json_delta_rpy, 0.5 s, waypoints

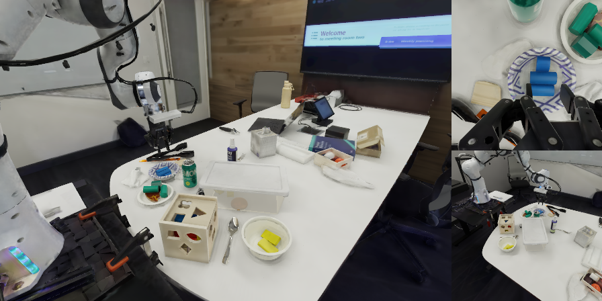R 531 335 145, 1 -18 -98, -100 0 -1, 43. Camera 81 -513 586, 64 63 -44, 69 -72 -2

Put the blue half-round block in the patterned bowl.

{"arm": {"position": {"x": -8.7, "y": -7.0, "z": 5.7}, "rotation": {"roll": 0.6, "pitch": 0.9, "yaw": 0.1}}}
